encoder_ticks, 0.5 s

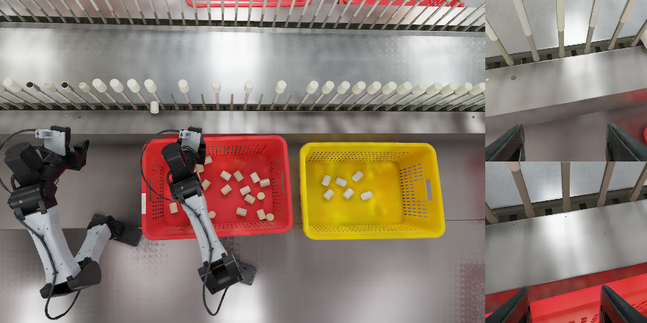R joints 42 98 82 -25 26 21, 403 33 108, 80 14 -59, 16 -99 -1, 47. L joints 37 60 75 -59 20 18, 257 353 191, 75 12 -65, 17 -99 1, 56. Camera 202 -146 1081, 18 0 -98, 32 -95 6
2530,3159,2982,1761,2342,2290,47,2464,2734,2905,1373,2278,2251,56

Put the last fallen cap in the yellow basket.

2623,3279,3119,1787,2378,2275,46,2464,2734,2905,1373,2278,2251,56
